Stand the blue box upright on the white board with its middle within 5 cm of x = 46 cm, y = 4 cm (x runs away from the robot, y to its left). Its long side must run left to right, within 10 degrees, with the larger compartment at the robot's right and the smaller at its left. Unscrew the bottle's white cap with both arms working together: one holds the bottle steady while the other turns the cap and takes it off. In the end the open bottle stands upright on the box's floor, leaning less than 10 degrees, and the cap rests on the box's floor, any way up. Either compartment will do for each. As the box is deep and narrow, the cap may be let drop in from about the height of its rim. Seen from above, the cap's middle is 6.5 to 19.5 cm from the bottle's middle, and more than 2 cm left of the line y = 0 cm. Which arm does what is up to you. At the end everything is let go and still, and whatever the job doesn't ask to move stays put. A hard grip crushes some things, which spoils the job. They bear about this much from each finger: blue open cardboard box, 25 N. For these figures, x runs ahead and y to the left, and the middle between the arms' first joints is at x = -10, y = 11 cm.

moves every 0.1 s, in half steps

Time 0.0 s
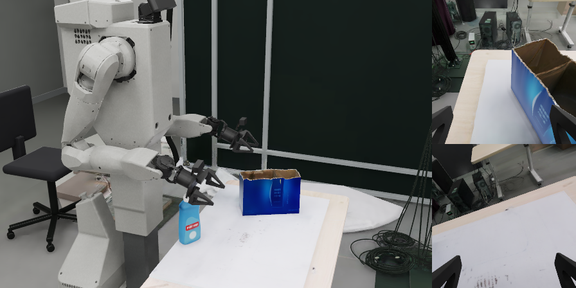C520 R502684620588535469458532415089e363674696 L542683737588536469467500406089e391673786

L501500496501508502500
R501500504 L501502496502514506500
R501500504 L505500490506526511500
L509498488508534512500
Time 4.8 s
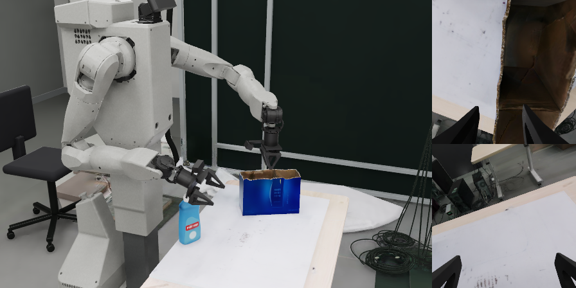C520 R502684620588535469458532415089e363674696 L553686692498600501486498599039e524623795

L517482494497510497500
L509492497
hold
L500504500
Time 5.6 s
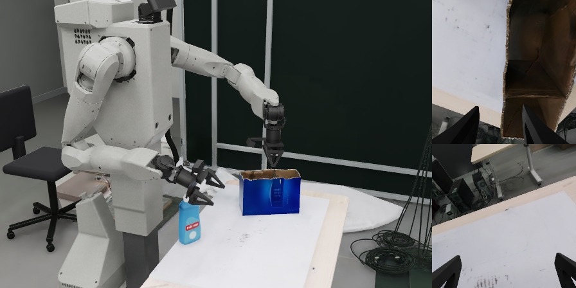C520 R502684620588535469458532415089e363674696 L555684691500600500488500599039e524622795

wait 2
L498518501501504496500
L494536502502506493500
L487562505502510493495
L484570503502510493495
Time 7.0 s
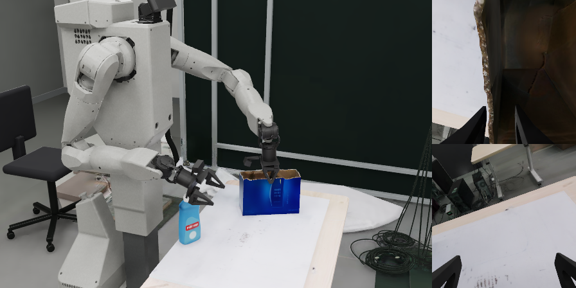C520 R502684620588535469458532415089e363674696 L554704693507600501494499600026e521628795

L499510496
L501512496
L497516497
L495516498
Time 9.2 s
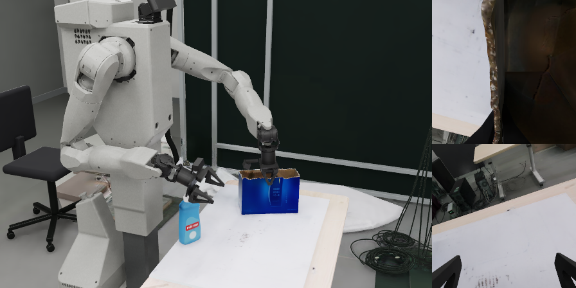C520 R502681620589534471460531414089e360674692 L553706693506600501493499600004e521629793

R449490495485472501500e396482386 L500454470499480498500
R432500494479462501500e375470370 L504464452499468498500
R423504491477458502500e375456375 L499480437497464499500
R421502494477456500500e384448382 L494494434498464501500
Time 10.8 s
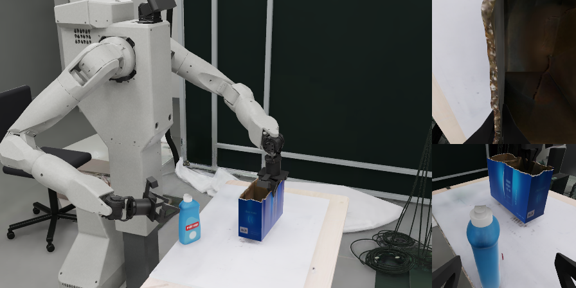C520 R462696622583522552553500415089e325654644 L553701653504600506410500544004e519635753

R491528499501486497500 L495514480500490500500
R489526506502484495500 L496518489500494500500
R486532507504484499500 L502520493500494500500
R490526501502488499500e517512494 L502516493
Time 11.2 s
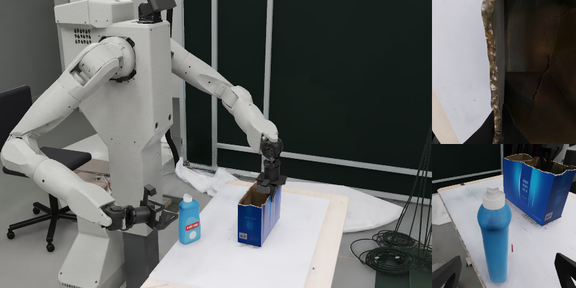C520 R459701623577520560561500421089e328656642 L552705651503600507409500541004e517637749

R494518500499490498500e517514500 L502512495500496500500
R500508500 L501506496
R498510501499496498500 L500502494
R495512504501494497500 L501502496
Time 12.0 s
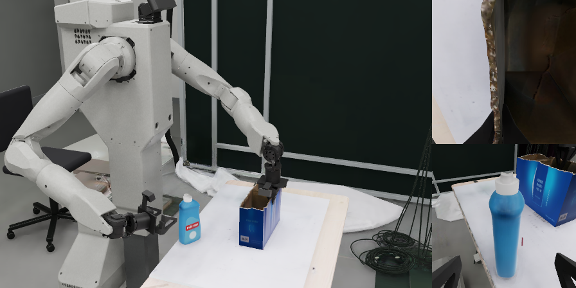C520 R457706625572518567568500427089e331658641 L552707651503600507408500539004e516638748

Le491512499
L496506499
hold
hold
hold
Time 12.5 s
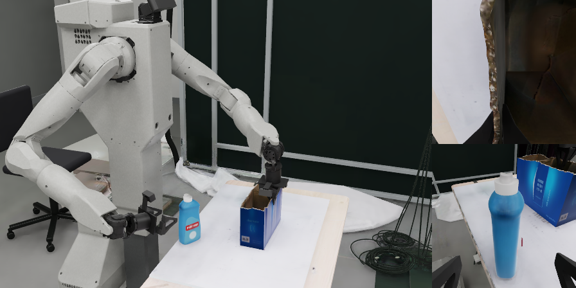C520 R457706625572518567568500427089e332658641 L553707650504600507408501539004e515640748

L498502501499500503516
L498502501501500502516
L500500500500500500511
L504496499
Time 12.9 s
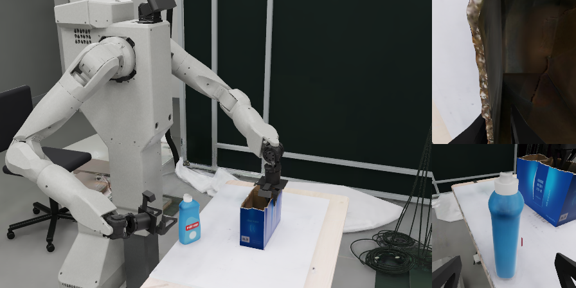C520 R457706625572518567568500427089e332659642 L552708651502600507408500539018e515640748

L502496499
L503498501
R507514508 L502474499498504501505
R514528516500502500500 L502450499494510502505
R523542524500504500491 L499428498492516503512
R528548532502506499491 L503420501492516501511
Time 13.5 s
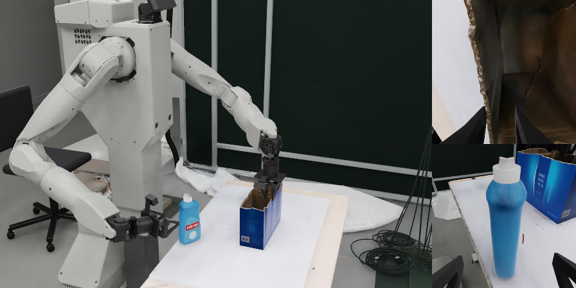C520 R460712627573518566567499426083e334661644 L549699649501600503412500547028e517637750

R531550534502508499495 L502420506492516503507
R522530520 L499448503494512502500
R524520521500502500495 L475464501496514501509
R531522527500502500495 L449470499496522501509
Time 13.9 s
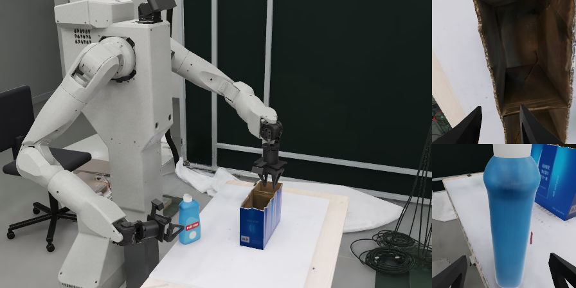C520 R465719632575518564565499424077e338665648 L547688648501600499417501556037e521633754

R540524528 L428470500497528503506
R526514525 L455482499499516503500e515478512
R521506522 L458490500500514500507e516476509
R523504517 L453488500499518498507
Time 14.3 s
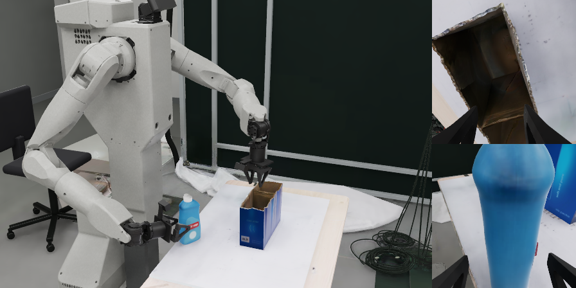C520 R470722637575518564565499424075e342668650 L535686648498600499426499567043e522631756

R530506523 L435482496497522499505
R524502521 L452490496498516501500
R516502515502500499495 L448496497500516500506
R512504509501502502495 L441496496500518500506e511480494
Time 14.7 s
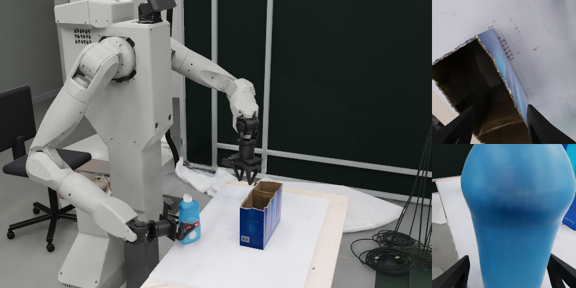C520 R474722640575517564565499424072e344669651 L524684647498600498434500575049e523630757

R512504509 L423494493500524500500e512476492
R511500507 L451490494500516500500
R506500504500500500491 L459486487497514499500
R501500504500500500491 L445492488499518498500
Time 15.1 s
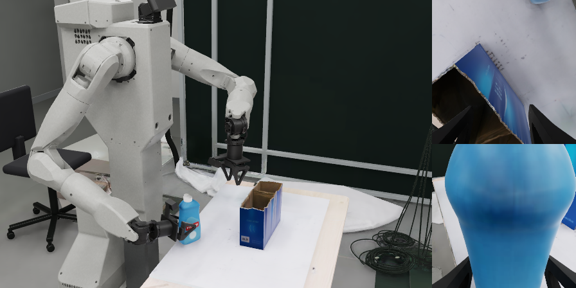C520 R475723640575518563564499423063e345670652 L514684647498600499443500582050e524628756

R501500504500500500482 L423494487499524498500e506484476
R501500504500500500482 L439498490500518500500e508480480
R501500502500500500482 L448492487499516498500
R501500502500500500486 L447490483497518497500
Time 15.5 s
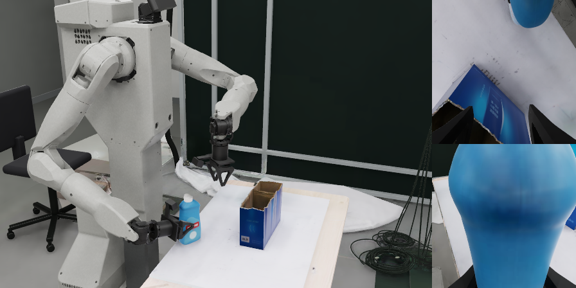C520 R475723641575518563564499423043e345670652 L502683646498600500454499589050e525626751

R501500502500500500487 L430496482499522498500
R501500502500500500488 L443502489500518500500
R501500502500500500491 L440500487500518500500
R499500503500500500491 L440500487499518498500
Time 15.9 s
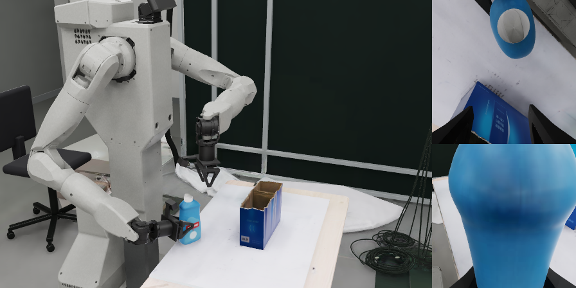C520 R475723641576518563564499423042e345670652 L490683643499600499466500594050e524626746

L438500488499518498500
L446502492502516499500
L465496491500510500500
L476498492499508498500
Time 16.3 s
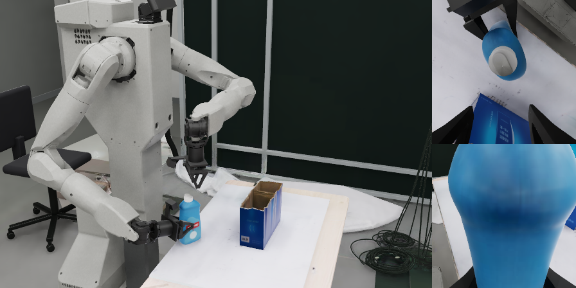C520 R475723641576518563564499423042e345670652 L480684641499600500475500597050e522626741

L477498495499508498500
L475500496500508500500
L478500497500506500500
L479498495500506500500
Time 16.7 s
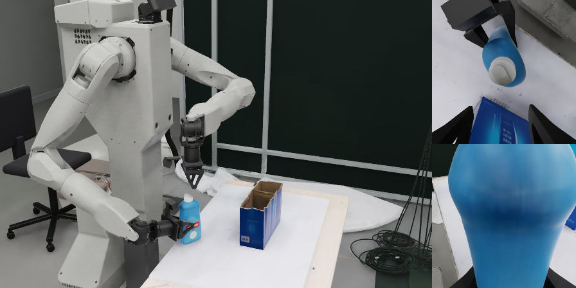C520 R475723641576518563564499423042e345670652 L477684641500600500478500598050e522626740

L480500497
L482500498500506500500
L482500498
L485502499502504499500
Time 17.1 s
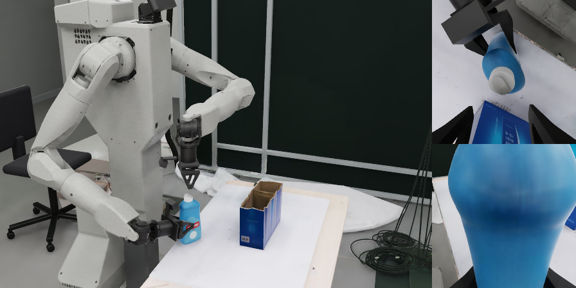C520 R475723641576518563564499423042e345670652 L474684640500600500481500598050e521626738

L491500499502550499500
L496500499500596500500
L504496499499622498500
L505494496497632499500
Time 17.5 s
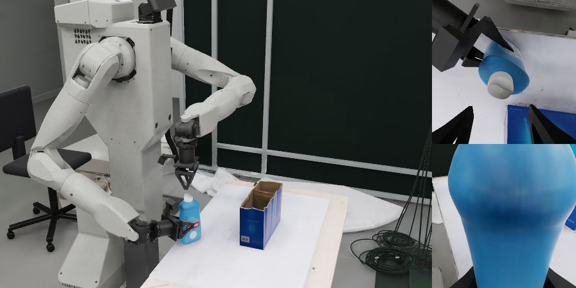C520 R475723641576518563564499423042e345670652 L474684640501600500530499595050e523622736

L502496499500644500500
L500496500500656500500
L501496502502666499500
L501496504502678499500e500502500
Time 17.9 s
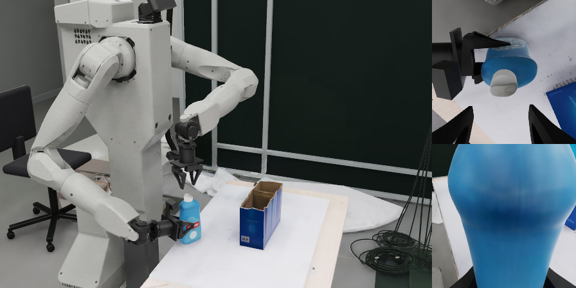C520 R475723641576518563564499423042e345670652 L474684639501600499581500559050e525615734

L500496506504640499500e496516506
L500500511504604501500e493524509
L498504511504570501500e494520506
L499502509504536501500
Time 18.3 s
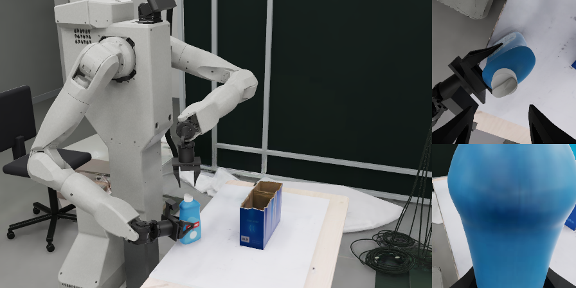C520 R475723641576518563564499423042e345670652 L473684640501600500599499510050e524616734

L499500503503508501500
hold
hold
hold
L505516502
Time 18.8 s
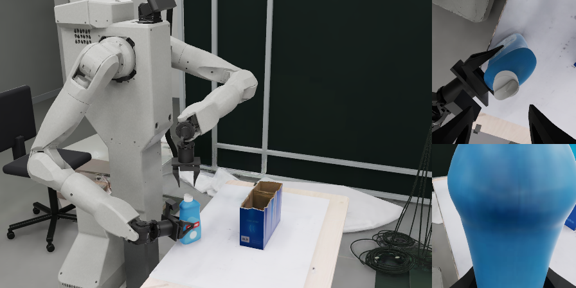C520 R475723641576518563564499423042e345670652 L473684640501600500600499508050e524617734

L508532504
L505528502
L500530506500500500495
L501526502500500500495
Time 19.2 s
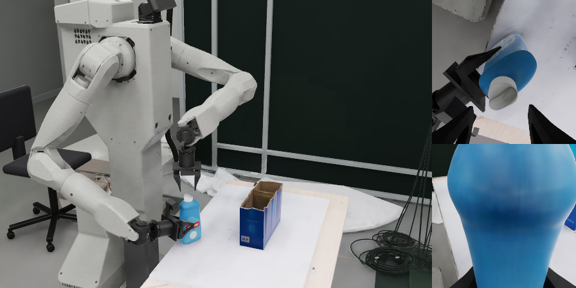C520 R475723641576518563564499423042e345670652 L473689640501600500600499508048e524619735

L501528502
L501524502
L501520502
L498516501
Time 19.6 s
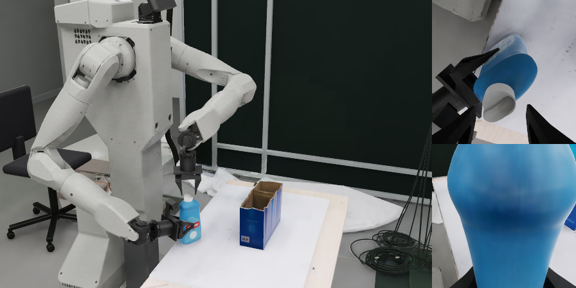C520 R475723641576518563564499423042e345670652 L474693640501600500600499509046e523620735

L499516503
L500516500
L498516501
L497514503501502502491
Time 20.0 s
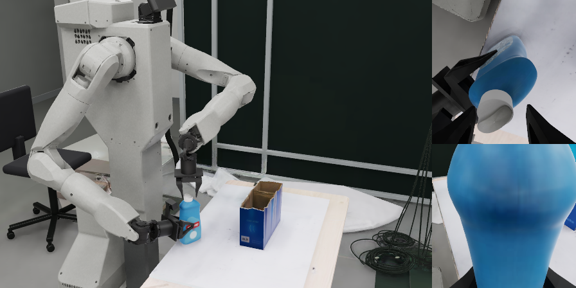C520 R475723641576518563564499423042e345670652 L474695640501600500600499509044e523621735

L497508503501500502491
L501502502500500500482
L504498499499500498482
L504498499499500498482
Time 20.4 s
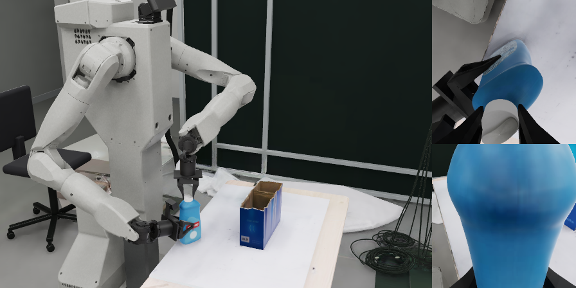C520 R475723641576518563564499423042e345670652 L474697641500600501600500509031e523621735

L504498499499500498482
L504498499499500498491
L504498499499500498491
L502500499500500500491
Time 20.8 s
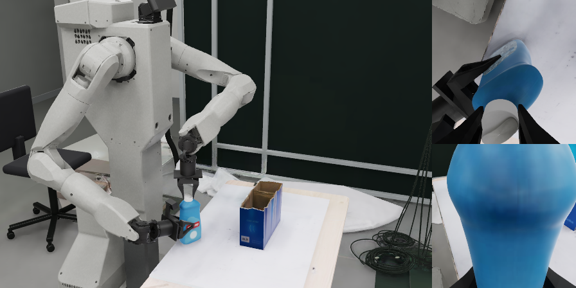C520 R475723641576518563564499423042e345670652 L474697641500600501600500509031e523621735

hold
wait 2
L501498497500462500490
L500498500500422500490
L502498499500406500490e470574528
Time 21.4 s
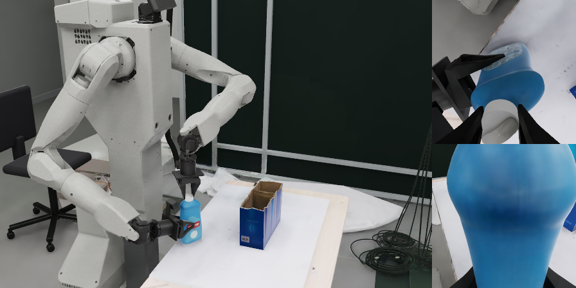C520 R476722640577517562563499422042e345670652 L474696640501600500592499539031e522623736

L500498500500406500490e457594534
R495506504 L492502503499394503490e453596534
R494510506 L490506508499388504490e459578527
R495506504 L493502505499388504490e464558519
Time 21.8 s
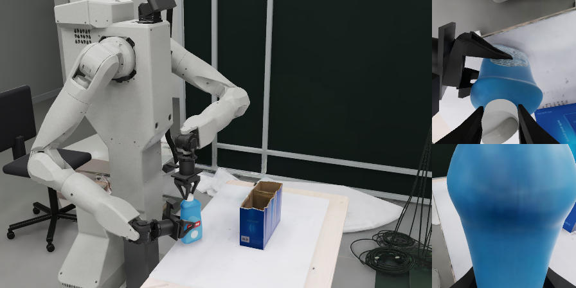C520 R476722640576517562564498423042e346670652 L473696640501600500552499586031e515636740

L496498501499390503490e471546515
L498496501499388503490e476536511
L500498500498386501490
R501496497 L499502503500384500490
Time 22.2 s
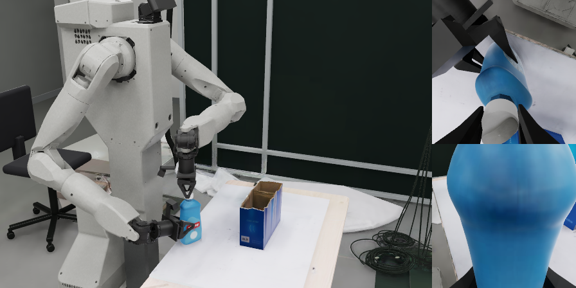C520 R476723641576518563564499423042e345670652 L473694640500600499491501600031e511642741

R502496499 L501506502500380500490
R502496499 L499498504501418502490
R501496497 L499492504501454502490
L499492503501488502490e520476497
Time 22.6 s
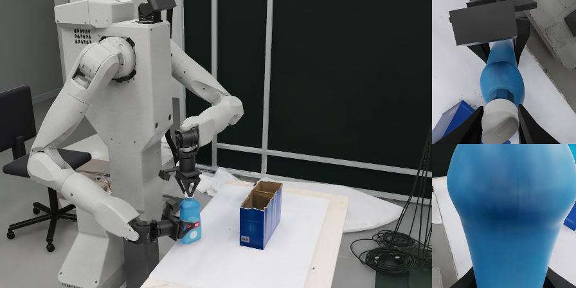C520 R476723641576518563564499423042e345670652 L473693640500600500449500586031e509645742

L498492501e523470494
L502492499
L503496497
L494502502
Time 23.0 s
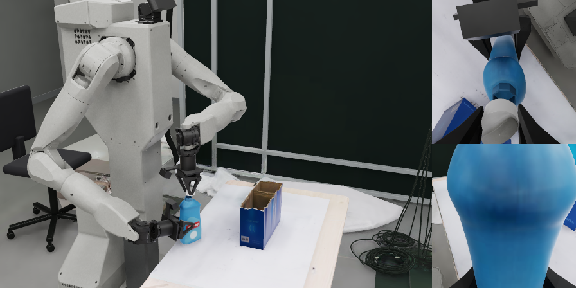C520 R476723641576518563564499423042e345670652 L474691640500600500449500586031e512641741

L494504502
L494504502
L494504502
L496504501
L498504501
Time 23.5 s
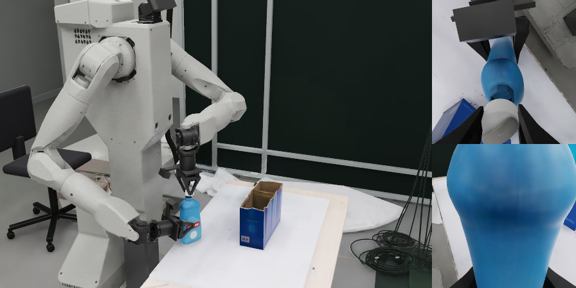C520 R476723641576518563564499423042e345670652 L474691640500600500449500586031e512641741

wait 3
L500486500
L500472500
L520460510
L544456516
R500500500500500500531 L568468525
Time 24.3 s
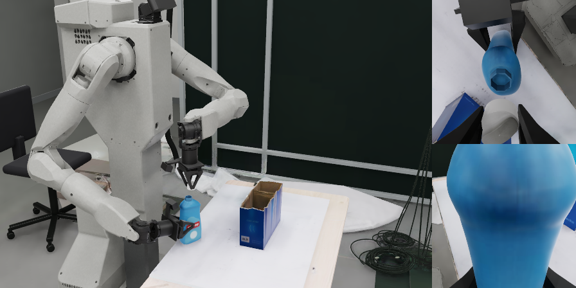C520 R476723641576518563564499423046e345670652 L477685642500600500450500587031e515637743

R500500500500500500531 L578484529e539460543
R500500500500500500522 L568496529e536462540
L572496530
L575494526
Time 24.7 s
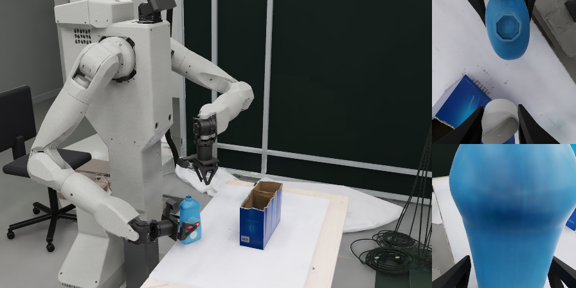C520 R476723641576518563564499423071e345670652 L491684648500600500450500587031e521632751

L575498531
L550500522e519476529
R497492499497500503500 L552500520e520470527
R497482497496500506500 L563496522
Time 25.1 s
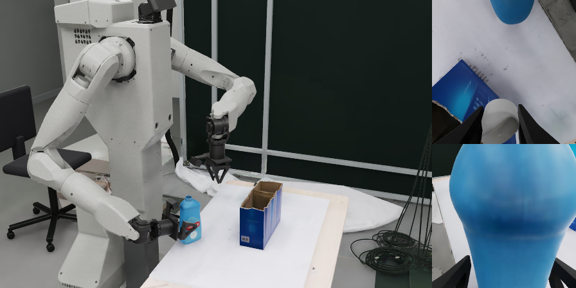C520 R476722642575519563564500423071e345669652 L501685653499600501450499586031e524629759

R495474498494500508500 L575496526
R494486494494502506500 L552496520
R491474493491502510500 L557500522
R488460491488504515500 L561498523e515474529
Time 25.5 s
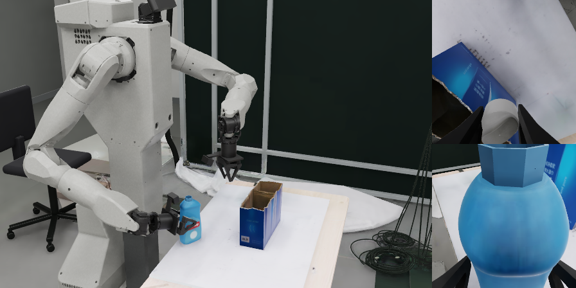C520 R475717641575527561563500422071e341667651 L512685657499600501449499586031e526626765

R486444490485502516500 L573496527e517468534
R489464493489502510500 L555490518
R488466496489502512500 L559496523
R487462492489504517500 L562500525
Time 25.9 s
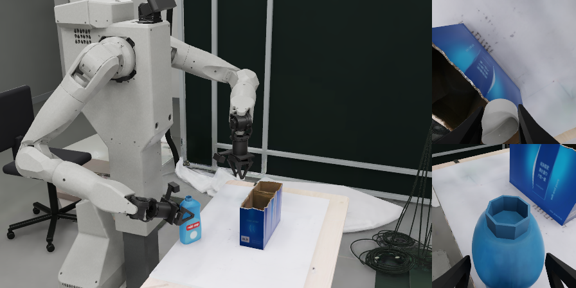C520 R473709639573539556561500421071e336663649 L522685661500600501450499587031e528622769

R485446495485502518500 L574500529
R493464492489500510500 L552498520
R492466496489500512500 L554498521e509478520
R491464493487504517500 L559500522e509476520
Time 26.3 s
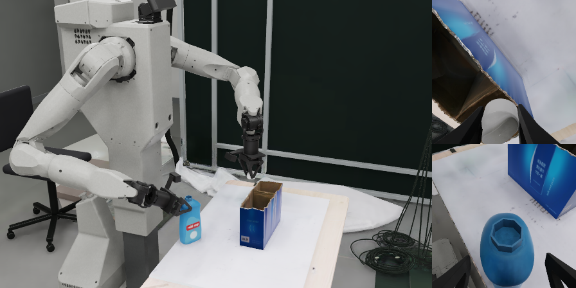C520 R471702638569551551559501420071e332660646 L533686666499600501450499586031e528621774

R492450496486504515500 L573500527
R496466495491502510500 L548500517
R498478501491504510491 L540508518
R498484501489506512491 L534514511
